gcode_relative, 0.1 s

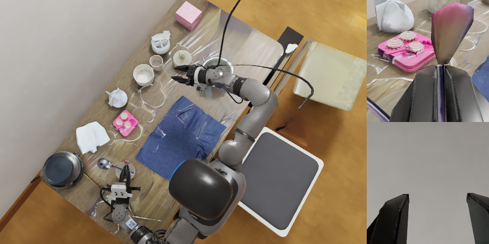R 324 -291 229, 88 25 -41, -27 96 1, 32. L 290 84 104, 52 -85 -7, -86 -52 2, 4. Camera 56 49 1202, 14 -20 -97, -82 -57 0

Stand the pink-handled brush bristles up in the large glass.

T1 G91 G1 X0.0 Y0.0 Z0.0 A0.0 B0.0 C0.0 S32.3
T2 G91 G1 X0.3 Y0.4 Z-0.1 A0.0 B0.0 C0.0 S0.0
